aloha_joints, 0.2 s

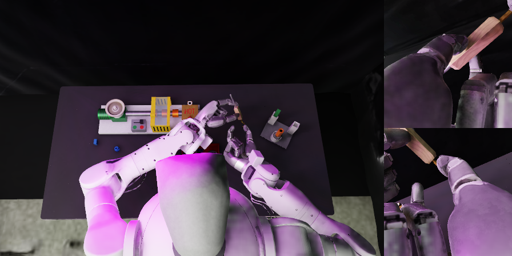R joints -4 -53 64 129 83 -7 17, 408 -169 208, 97 -3 23, -12 -91 40, 33, tips -51 -72 201, -48 -114 200, -28 -77 98, -6 -78 91, 12 -85 82. L joints 57 -23 16 91 -51 -22 -7, 453 -165 249, -7 -100 -5, 94 -4 -34, 9, tips -42 89 191, -44 110 194, -26 79 99, -6 81 93, 13 86 83. Camera 22 17 1262, 35 -1 -94, -3 -100 0
[0.994, -0.400, 0.280, 1.583, -0.890, -0.378, -0.126, 0.09, -0.042, 0.089, 0.191, -0.044, 0.110, 0.194, -0.026, 0.079, 0.099, -0.006, 0.081, 0.093, 0.013, 0.086, 0.083, -0.075, -0.928, 1.109, 2.258, 1.442, -0.119, 0.304, 0.35, -0.051, -0.072, 0.201, -0.048, -0.114, 0.200, -0.028, -0.077, 0.098, -0.006, -0.078, 0.091, 0.012, -0.085, 0.082]

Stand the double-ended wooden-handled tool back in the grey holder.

[0.994, -0.400, 0.280, 1.583, -0.890, -0.378, -0.126, 0.00, -0.042, 0.088, 0.191, -0.044, 0.109, 0.194, -0.026, 0.079, 0.099, -0.006, 0.081, 0.093, 0.013, 0.087, 0.083, -0.073, -0.937, 1.109, 2.260, 1.433, -0.126, 0.297, 0.37, -0.051, -0.072, 0.201, -0.047, -0.113, 0.199, -0.028, -0.077, 0.098, -0.006, -0.078, 0.091, 0.012, -0.085, 0.082]
